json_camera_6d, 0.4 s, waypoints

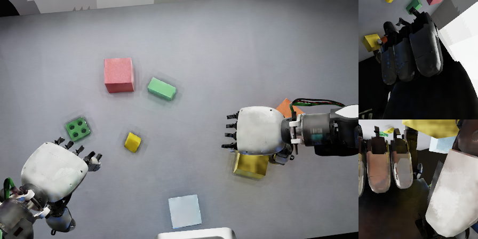R 159 69 943, -13 70 70, 97 23 -6, 56, tips 38 115 70, 42 32 77, 26 76 4, 40 74 -8, 53 73 -26. L -186 136 844, 60 43 68, 36 -90 25, 94, tips 30 -135 73, 31 -15 78, 20 -73 12, 33 -72 -2, 47 -71 -15. Camera 974, 0 -26 -96
{"right": {"position": [0.159, 0.069, 0.943], "rotation": [0.204, -0.676, 0.708, 0.971, 0.232, -0.058], "gripper": 0.056, "thumb": [0.038, 0.115, 0.070], "index": [0.042, 0.032, 0.077], "middle": [0.026, 0.076, 0.004], "ring": [0.040, 0.074, -0.008], "little": [0.053, 0.073, -0.026]}, "left": {"position": [-0.186, 0.136, 0.844], "rotation": [-0.717, -0.092, 0.691, 0.356, -0.900, 0.250], "gripper": 0.094, "thumb": [0.030, -0.135, 0.073], "index": [0.031, -0.015, 0.078], "middle": [0.020, -0.073, 0.012], "ring": [0.033, -0.072, -0.002], "little": [0.047, -0.071, -0.015]}}

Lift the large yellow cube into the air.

{"right": {"position": [0.159, 0.067, 0.934], "rotation": [0.204, -0.676, 0.708, 0.971, 0.232, -0.058], "gripper": 0.037, "thumb": [0.038, 0.115, 0.070], "index": [0.042, 0.032, 0.077], "middle": [0.026, 0.076, 0.004], "ring": [0.040, 0.074, -0.008], "little": [0.053, 0.073, -0.026]}, "left": {"position": [-0.181, 0.133, 0.844], "rotation": [-0.687, -0.068, 0.723, 0.372, -0.888, 0.270], "gripper": 0.094, "thumb": [0.030, -0.135, 0.073], "index": [0.031, -0.015, 0.078], "middle": [0.020, -0.073, 0.012], "ring": [0.033, -0.072, -0.002], "little": [0.047, -0.071, -0.015]}}
